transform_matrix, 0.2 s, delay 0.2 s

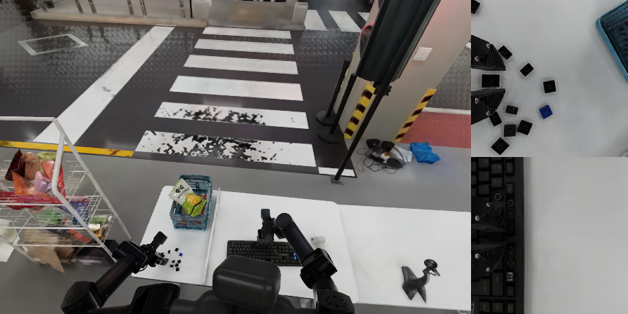R 461 -112 40, 4 0 -100, 5 -100 0, 13. L 354 430 25, 29 -19 -94, -55 -84 0, 23. Camera -101 31 1332, 69 3 -72, 6 -100 2
right matrix: 0.998 0.046 0.040 0.461 0.046 -0.999 0.001 -0.112 0.039 0.001 -0.999 0.040; gripper: 0.013
left matrix: 0.785 -0.546 0.293 0.354 -0.512 -0.838 -0.191 0.430 0.349 0.000 -0.937 0.025; gripper: 0.023

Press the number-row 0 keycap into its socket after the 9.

right matrix: 0.998 0.045 0.039 0.461 0.045 -0.999 0.006 -0.111 0.039 -0.004 -0.999 0.037; gripper: 0.007
left matrix: 0.784 -0.548 0.292 0.355 -0.513 -0.837 -0.193 0.429 0.351 0.002 -0.937 0.020
